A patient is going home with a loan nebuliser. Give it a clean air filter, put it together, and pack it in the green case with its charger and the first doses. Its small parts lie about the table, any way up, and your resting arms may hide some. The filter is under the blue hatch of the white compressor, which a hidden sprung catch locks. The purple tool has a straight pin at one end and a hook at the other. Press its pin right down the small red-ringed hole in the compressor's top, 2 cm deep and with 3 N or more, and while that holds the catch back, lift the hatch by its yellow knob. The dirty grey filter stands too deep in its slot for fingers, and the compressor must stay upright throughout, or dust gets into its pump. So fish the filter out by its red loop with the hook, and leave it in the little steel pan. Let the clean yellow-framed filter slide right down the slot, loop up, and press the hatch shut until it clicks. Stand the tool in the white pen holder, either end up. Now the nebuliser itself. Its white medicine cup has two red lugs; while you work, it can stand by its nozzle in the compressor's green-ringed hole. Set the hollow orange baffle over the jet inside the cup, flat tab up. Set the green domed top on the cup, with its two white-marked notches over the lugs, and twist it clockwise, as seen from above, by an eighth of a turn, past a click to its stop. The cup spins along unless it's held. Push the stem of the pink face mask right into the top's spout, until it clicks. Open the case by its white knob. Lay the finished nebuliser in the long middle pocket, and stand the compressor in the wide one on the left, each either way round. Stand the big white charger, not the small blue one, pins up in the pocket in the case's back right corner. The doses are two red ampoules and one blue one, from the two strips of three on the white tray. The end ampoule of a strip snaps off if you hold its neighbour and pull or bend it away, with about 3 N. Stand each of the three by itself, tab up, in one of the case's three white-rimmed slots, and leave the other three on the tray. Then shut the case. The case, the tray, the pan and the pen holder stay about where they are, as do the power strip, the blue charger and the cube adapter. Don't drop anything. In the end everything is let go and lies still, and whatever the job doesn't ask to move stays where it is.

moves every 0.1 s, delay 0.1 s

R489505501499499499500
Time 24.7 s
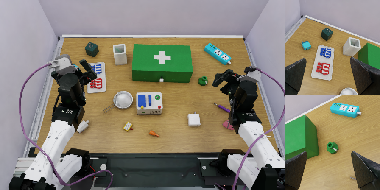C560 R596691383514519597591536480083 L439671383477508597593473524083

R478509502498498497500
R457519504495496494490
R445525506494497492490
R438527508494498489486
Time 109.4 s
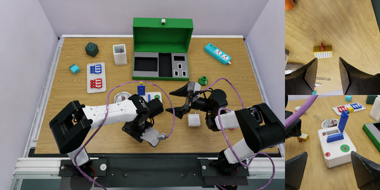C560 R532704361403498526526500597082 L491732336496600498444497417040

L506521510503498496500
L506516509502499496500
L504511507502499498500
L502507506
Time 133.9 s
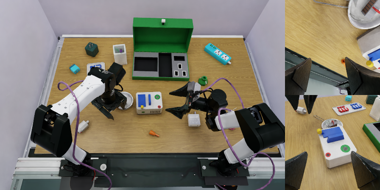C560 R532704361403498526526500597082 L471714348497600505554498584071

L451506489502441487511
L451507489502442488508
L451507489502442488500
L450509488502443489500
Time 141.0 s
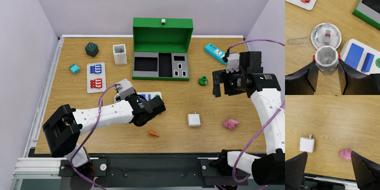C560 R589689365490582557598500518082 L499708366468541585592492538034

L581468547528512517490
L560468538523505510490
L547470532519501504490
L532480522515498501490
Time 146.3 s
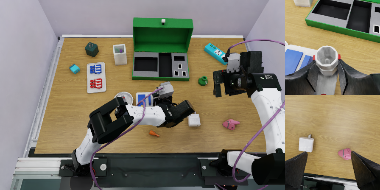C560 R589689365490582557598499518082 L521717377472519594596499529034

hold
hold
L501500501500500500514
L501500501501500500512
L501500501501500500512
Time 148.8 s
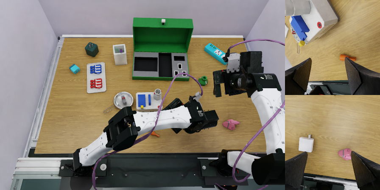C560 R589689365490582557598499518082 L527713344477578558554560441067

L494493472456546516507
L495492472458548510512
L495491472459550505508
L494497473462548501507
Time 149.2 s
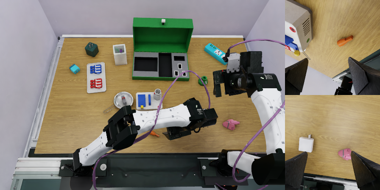C560 R589689365490582557598499518082 L525717336481594529505531405081

L496505476465545496500
L500509481472535494500
L503511485478527493500
L507502490485517492500
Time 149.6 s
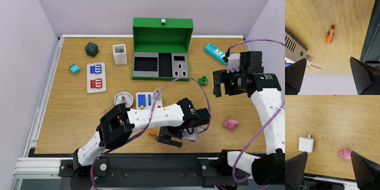C560 R589689365490582557598499518082 L523722332484598511474507404082

L506495493490509492500
L505488495494504493500
L502486496495501494500
L500485496496500495500
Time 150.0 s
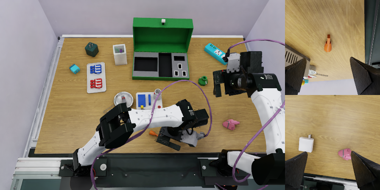C560 R589689365490582557598499518082 L525725331487599507466502406082

L499485496496499495500
L499486497497499496500
L498490497498499497500
L498496498
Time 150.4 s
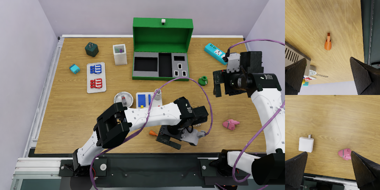C560 R589689365490582557598499518082 L525720331493600505467502406082

L498501498
L498503499
L498503500
L498503500
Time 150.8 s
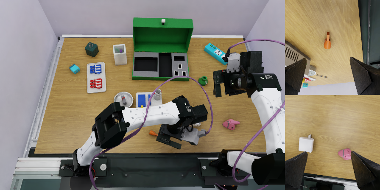C560 R589689365490582557598499518082 L525721330493600504467501406082

L498503500
L498503500
L498503500
L499502500
L499502500
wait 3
L500512500500503501468
L501523499500506501468
L501535500501508501470
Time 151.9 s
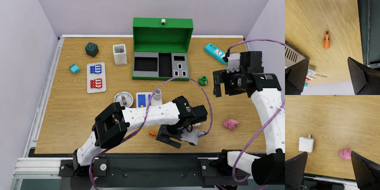C560 R589689365490582557598499518082 L523722330490599503466499406052

L505541502501510500491
L509537506502507497494
L511532507502505496500
L511523506503503495500
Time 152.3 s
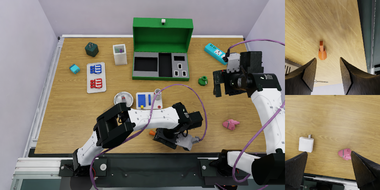C560 R589689365490582557598499518082 L521733329487599502461496408043

L511517506503502495500
L510511505502502496500
L509507505502502497500
L507505504502502498471
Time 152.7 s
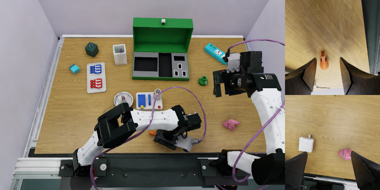C560 R589689365490582557598499518082 L522736330489599502460498408043

L506504503502502498471
L506503503502502498480
L506503503502502498500
L505503503
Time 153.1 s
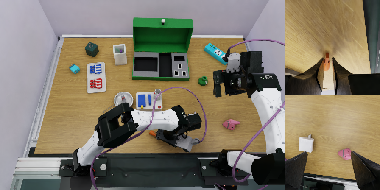C560 R589689365490582557598499518082 L523737330490599503459499409014

L503503502
L501502501
L500501501500500500486
L499500500500500500486
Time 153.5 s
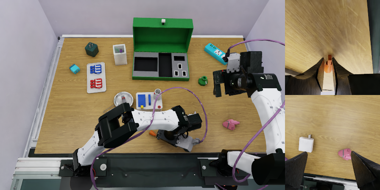C560 R589689365490582557598499518082 L524738331491600504458500409005

L499500500500500500493
hold
hold
hold
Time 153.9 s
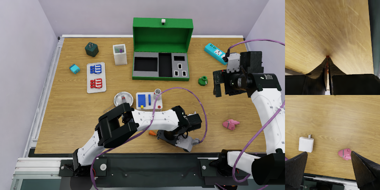C560 R589689365490582557598499518082 L523738331491599505458500409002

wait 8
L500488500
L499477500
L490460501506496494496
L483444501511493489496
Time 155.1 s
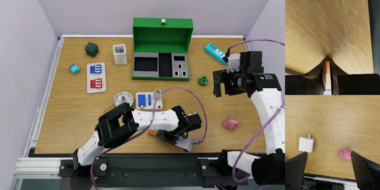C560 R589689365490582557598499518082 L523737331490599504458500409005

L469426504519487479496
L462418507525483472496
L457419509528479467496
L460422512529476465496
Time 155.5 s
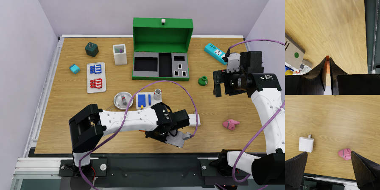C560 R589689365490582557598499518082 L508715331509597522472524407005

L461427515527473463496
L460429517525471462496
L463436522522469460496
L467441527520468458496
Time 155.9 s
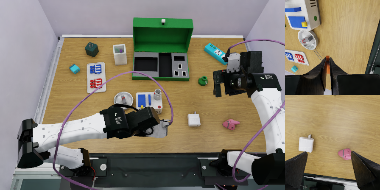C560 R589689365490582557598499518082 L494694333534581548507549413005

L476454537518466456496
L483462545516465454500
L494472554516465452500
L502473559517467448500
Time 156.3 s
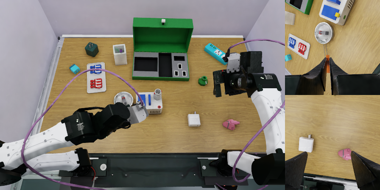C560 R589689365490582557598499518082 L484687343541558570552549430005

L508473562520469446500
L510468564523470444496
L520462560525474446496
L527458556526477448496
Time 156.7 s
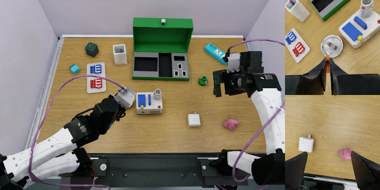C560 R589689365490582557598499518082 L483691359534532588585529456005

L542458547524482456496
L551463540522485462496
L565465529518490470496
L574463521516493474496
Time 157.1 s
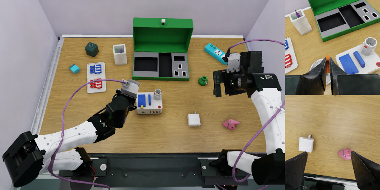C560 R589689365490582557598499518082 L497695370527515595595514471005

L572458518513494477496
L567458517512494478496
L544471512509494481496
L528485509507495485496
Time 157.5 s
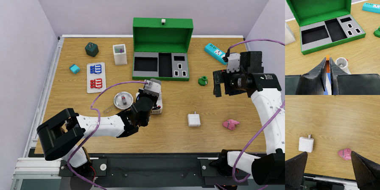C560 R589689365490582557598499518082 L519693374527506596596507473005

L513494505506496487496
L508496504505497488496
L507491502505498488496
L505489501504499490496
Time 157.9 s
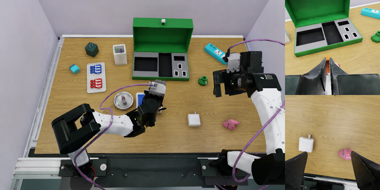C560 R589689365490582557598499518082 L521696376525503597597504475005

L504489500503499492496
L504489500503499493496
L504491499502499494496
L504491499502499494496
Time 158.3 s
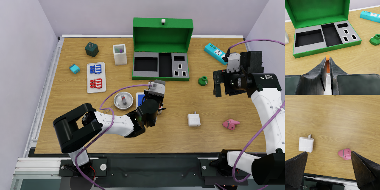C560 R589689365490582557598499518082 L521695376524500597597501476005

L504493499502499495496
L503494500501500496496
L502495501
L501496501
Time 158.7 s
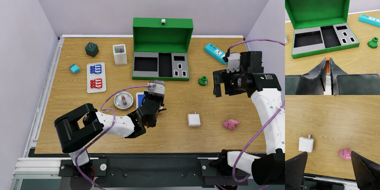C560 R589689365490582557598499518082 L522695375524499597597498476005

L501496501
L501496501
L501496501
L501496501
L501496501
L501496501
L501497501
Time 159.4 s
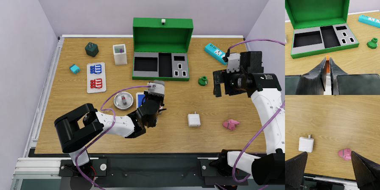C560 R589689365490582557598499518082 L522694375524499597597497476005

L500498501
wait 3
L500504500500500501496
L501508500499500502496
L502511500499500503496
L502514501498500504496
L502517501498500504496
L502519502498500505496
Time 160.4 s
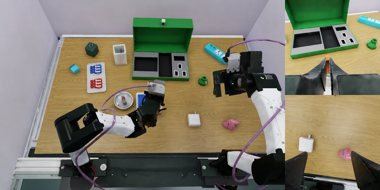C560 R589689365490582557598499518082 L522695376524499597597498476005

L501521501498500504496
L500521500
L500521499499500501496
L499525499
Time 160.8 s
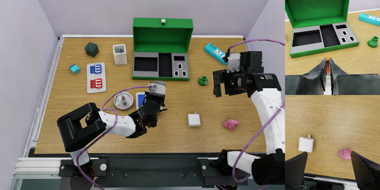C560 R589689365490582557598499518082 L523696376524499597597498476005

L498528498
L496532497498500503496
L495532497498500505496
L494531496497500506496
